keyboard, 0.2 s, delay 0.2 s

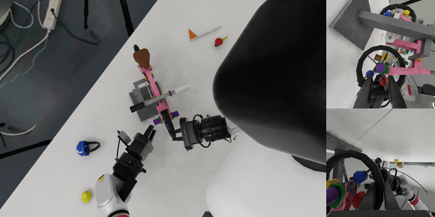R 45 814 26, -92 36 -17, 20 5 -98, 17. L -40 799 43, 41 27 87, -15 -92 35, 31. Camera 928, 0 99 16, 100 0 0

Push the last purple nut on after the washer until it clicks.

R> x17
